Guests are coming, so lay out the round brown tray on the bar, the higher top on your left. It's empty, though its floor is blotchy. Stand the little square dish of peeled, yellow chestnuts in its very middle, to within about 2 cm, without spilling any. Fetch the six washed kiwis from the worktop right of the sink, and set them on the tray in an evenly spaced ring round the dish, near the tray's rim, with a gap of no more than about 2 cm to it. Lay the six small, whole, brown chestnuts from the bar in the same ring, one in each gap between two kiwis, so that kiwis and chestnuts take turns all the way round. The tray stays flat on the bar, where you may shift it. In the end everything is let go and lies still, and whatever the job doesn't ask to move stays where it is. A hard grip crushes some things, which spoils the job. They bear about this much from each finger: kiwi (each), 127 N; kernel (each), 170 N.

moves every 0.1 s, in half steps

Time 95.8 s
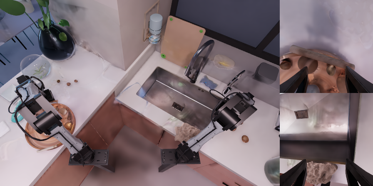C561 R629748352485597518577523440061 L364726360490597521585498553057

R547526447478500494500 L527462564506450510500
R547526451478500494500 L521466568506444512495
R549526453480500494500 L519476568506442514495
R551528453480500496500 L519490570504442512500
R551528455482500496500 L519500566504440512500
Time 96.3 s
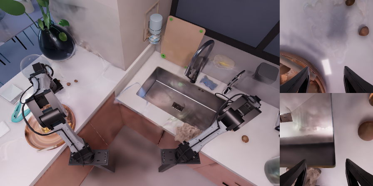C561 R643753346493599511577512437061 L372722375480596521569499572053

R551530455482500496500 L517502566504440512500
R547530457482498496500 L517498564504440514500
R549532459482498496500 L517498564504442514500
R545532461484500496500 L517500558504446514500
R527524465486500500500 L509500534502456510500
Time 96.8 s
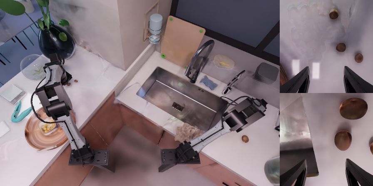C561 R656758342501600506577503436061 L379724391471594518548498587053

R519522468486500502500 L504502522500462510495
R513520472488498504500 L502502518498466510495
R512520474488498506500 L502502520498470510500
R505520472488500508500 L504504518498474510500
R495518472490500508500 L502500506496480508500
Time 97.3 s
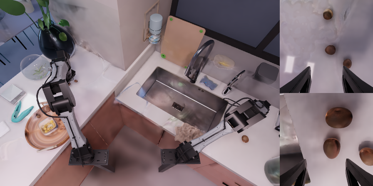C561 R663760341504600504577499436061 L382727397467593515536498593049

R490516474490500510500 L498498504496484508500
R488516474490500512500 L494498502496484508500
R490516476490500512500 L496500506496486510500
R490516474490500512500 L500504506496486510500
R485516472490500512500 L502504506496488508500
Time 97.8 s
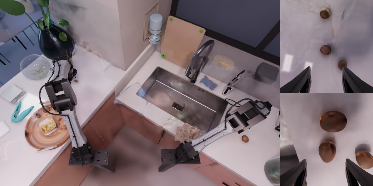C561 R665761341505600504577499436061 L383728399465593514531497595049

R483516472490500512500 L500500504496488508500
R480514474490500512500 L494496500496490508500
R478512476490500512500 L492494496496490508500
R478510478490500512500 L492494494496492508500
R478510478490500512500 L492494494496492508500
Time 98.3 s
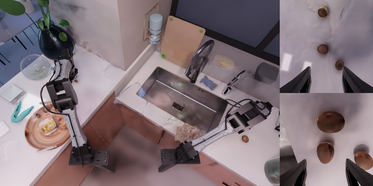C561 R666762340505600504577498436061 L384728401465593514529497596049

R476510478490500512500 L490496494496494508500
R476510478492500512500 L492496494496494508500
R482506484494500510500 L492496494496496508500
R488504490496500506500 L496496496498496506500
R494502496 L498498498
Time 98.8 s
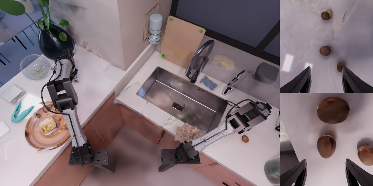C561 R663763337499600500577500436061 L383728400461592511527499596049

hold
hold
R502498502
R504498504
R504498504
R502498504
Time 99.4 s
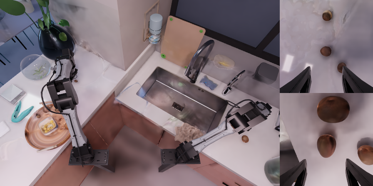C561 R663763337499600500577500436061 L383727400461591511526500597049

R500500502
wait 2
R500516500 L494514502
R500530500 L488528502
R500546500 L482544502
R498556500 L480552502
R496548498 L482548500
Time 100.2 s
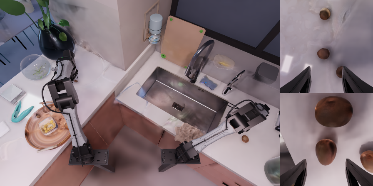C561 R664769337500600500577500436061 L382732401460591511526499597048

R496542498 L480544498
R498534498 L480536498
R500532500 L482534496
R498526498 L488528494
R496524498 L488528492
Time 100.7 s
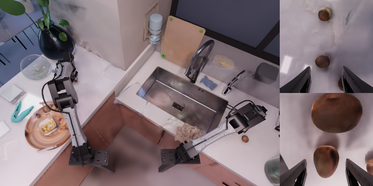C561 R664774337500600500577500436061 L380737402460591511525499597048

R496524498 L490528494
R496524498 L488528494
R496526498 L488530492
R494526498 L488530492
R494520496 L490524490
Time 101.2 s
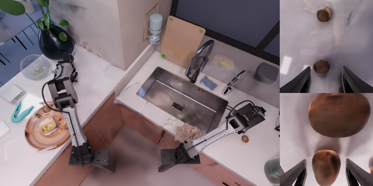C561 R664776337500600500577500436061 L378739402460591512525499597048

R496514498 L494520490
R496510498500500500495 L496516490496504496495
R496510498500500500495 L496514490496504496495
R494510496500500502492 L496514490496504496492
R494510496500500502492 L496514492498502496492
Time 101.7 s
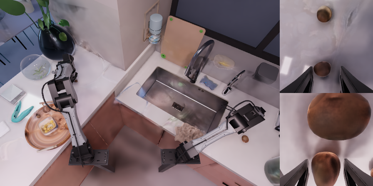C561 R664777338500600500577500436053 L378740402460591511526499597040

R494508496500500502492 L498514492498502496492
R496506496500500502492 L500510494498502498492
R498504498500500500492 L502504498500502498492
R500502498500500500492 L502500502500500500492
R500500498500500500492 L500500502500500500492
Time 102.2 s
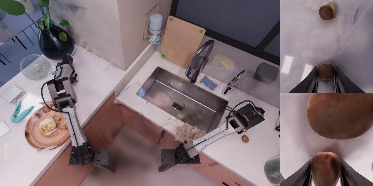C561 R664778337500600500577500436042 L378742401462592511527500596026

R500500498500500500492 L500498502500500500492
R500500498500500500495 L500498502500500500492
R500500498500500500495 L500498502500500500495
R500500498500500500506 L500498502500500500495
L500498502500500500506
